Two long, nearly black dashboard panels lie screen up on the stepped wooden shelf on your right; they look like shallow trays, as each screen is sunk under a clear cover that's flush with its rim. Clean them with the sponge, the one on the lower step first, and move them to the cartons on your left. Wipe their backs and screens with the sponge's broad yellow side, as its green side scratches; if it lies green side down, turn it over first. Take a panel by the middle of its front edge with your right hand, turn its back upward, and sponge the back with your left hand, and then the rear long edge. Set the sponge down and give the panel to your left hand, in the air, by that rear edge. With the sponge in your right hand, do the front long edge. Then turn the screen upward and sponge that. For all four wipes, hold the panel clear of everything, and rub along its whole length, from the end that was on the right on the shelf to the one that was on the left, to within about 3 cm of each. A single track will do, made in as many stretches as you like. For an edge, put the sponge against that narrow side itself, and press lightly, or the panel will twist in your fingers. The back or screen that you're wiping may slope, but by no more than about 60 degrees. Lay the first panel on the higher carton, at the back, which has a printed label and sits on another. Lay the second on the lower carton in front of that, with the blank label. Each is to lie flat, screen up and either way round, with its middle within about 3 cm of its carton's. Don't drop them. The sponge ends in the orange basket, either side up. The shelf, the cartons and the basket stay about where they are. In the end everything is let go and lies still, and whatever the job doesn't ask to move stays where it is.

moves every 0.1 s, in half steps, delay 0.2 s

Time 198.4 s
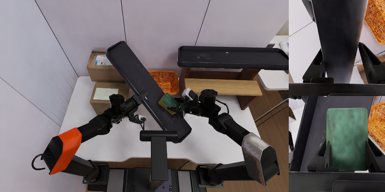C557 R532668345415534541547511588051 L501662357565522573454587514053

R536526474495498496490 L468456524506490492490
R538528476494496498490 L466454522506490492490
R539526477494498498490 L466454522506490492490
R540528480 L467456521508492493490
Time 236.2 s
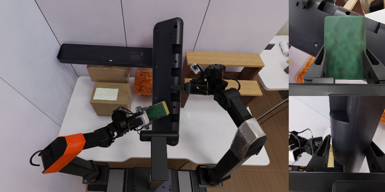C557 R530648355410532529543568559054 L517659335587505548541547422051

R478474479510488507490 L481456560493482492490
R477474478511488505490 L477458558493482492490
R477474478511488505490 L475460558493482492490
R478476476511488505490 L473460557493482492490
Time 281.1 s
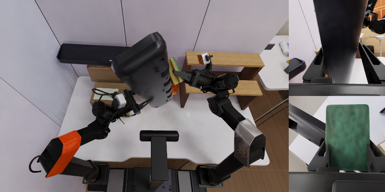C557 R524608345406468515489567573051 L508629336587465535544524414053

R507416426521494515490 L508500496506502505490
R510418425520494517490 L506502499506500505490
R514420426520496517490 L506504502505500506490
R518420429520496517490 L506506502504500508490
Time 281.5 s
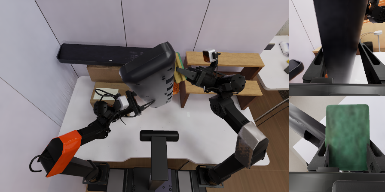C557 R524595338410459511483558580051 L510632335590469531540529413053

R522422429520498517490 L503504502505500506490
R524426433518498516490 L502498501506502505490
R528426434518498516490 L500494500506502502490
R530428435518500516490 L500496500506500502490
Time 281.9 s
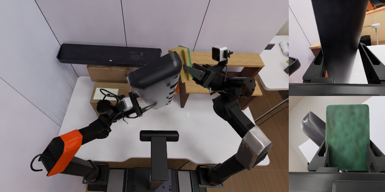C557 R527583329414449506477548585051 L513637334593477529535532412053

R533430438518500516490 L500496500506500505490
R535432439515500516490 L500496497506500505490
R545434449514500515490 L498492499506500502490
R551440458512500514490 L499486502506500499490
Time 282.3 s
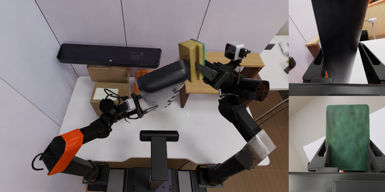C557 R531571321420441502474537589051 L514642334595484527531534411053

R562448476510504510490 L499478502506502499490
R567458487505504506490 L497464500508502499490
R556480509501512498490 L498436496516498492490
R543500526499520492490 L500416493521496485490
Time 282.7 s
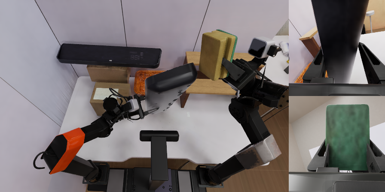C557 R543560314424435498471531591051 L516648335596493526527533409053

R547516544492530484490 L511398488526494482490
R555524550488538479490 L523390485527494483490
R570534554486546475490 L540394497533490485490
R581540545486550472490 L549402508537486487490
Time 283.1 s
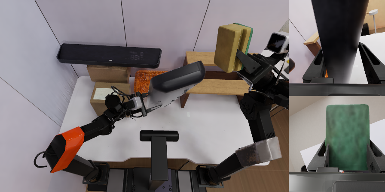C557 R552564325419444517492538592051 L520639336595489529531540414053

R580544533487550471490 L557438520541484495490
R574548527487548473490 L561472525540484502490
R560552516488542476490 L557522527543486512490
R549556508489536477490 L549552528547488517490
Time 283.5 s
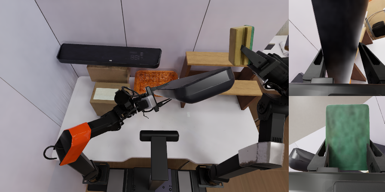C557 R568574337421464550531546583051 L532632340592484536538562431053

R524558495493528482490 L521576518552494521490
R505558489495524486490 L497588508554496525490
R480566493495516486490 L470588483556502526490
R460572498497512483490 L453576466555506523490
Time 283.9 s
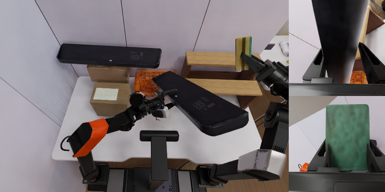C557 R576588343431478569555545570051 L540655343594494534521588457053

R442580515495506479490 L455562433553514522490
R432584525493502475490 L463552411552516521490
R422584542492500470490 L489532390550520519490
R417586556492500467490 L509520383547518517490
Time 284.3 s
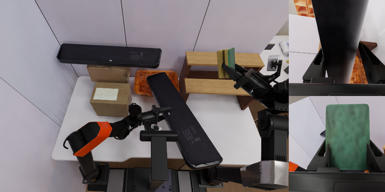C557 R567604348435490575568536564051 L533681333596512527492599487053

R414582566489498467490 L515488405545512510490
R417584573489498467490 L516464425542508506490
R422574567492500470490 L508428461542500496490
R425570562493502472490 L502400484543496489490
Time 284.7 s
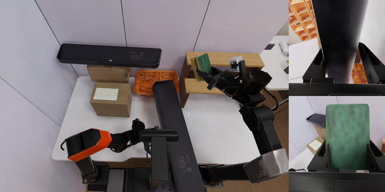C557 R552618359436508576576520562051 L535693315594527522470594517053

R436556550494500478490 L494384501536492484490
R448548541494500481490 L490384507531492481490
R464532528497500488490 L491398506521494481490
R474522518499500492490 L491414506514496481490
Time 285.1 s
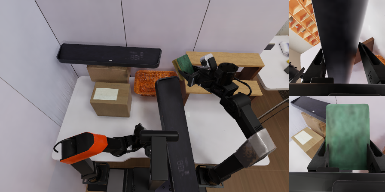C557 R540629369440521577580509559051 L534686313591526531463586537053

R489510509 L495428504509498481490
R496504502 L498436503507498480490
L499440502507500480490
L499440504506500482490
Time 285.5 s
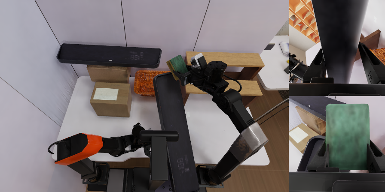C557 R537632371441524577580507559051 L533683314591524533463584540053

L499442504506498482490
L498442506506498482490
L499440504506500482490
L499440504506500482490
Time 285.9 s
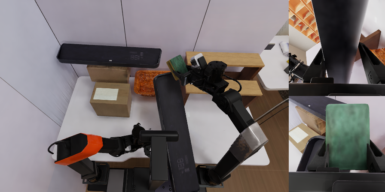C557 R537632371441524577580506559051 L533683313591524533463584540053

L498440506506498482490
L498440506504498481490
L499440504504498481490
L499440504507498480490
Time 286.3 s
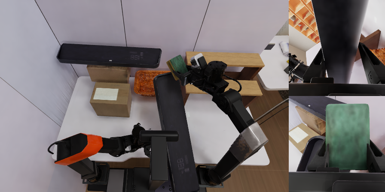C557 R537632371441524577580506559051 L533682313591524533463584540053

L499440504507500480490
L500500500500500500490
L500500500
L501490498
L504462501503502485490
L505444506505500479490
